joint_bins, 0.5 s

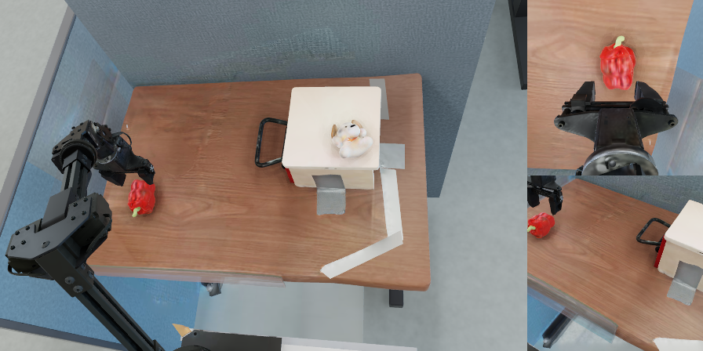R joints 34 27 3 -2 58 27, 312 207 63, -1 0 -100, -14 99 0, 50. Camera 22 -249 770, 39 27 -88, 19 -96 -21

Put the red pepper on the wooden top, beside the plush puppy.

129 129 127 128 128 129 253
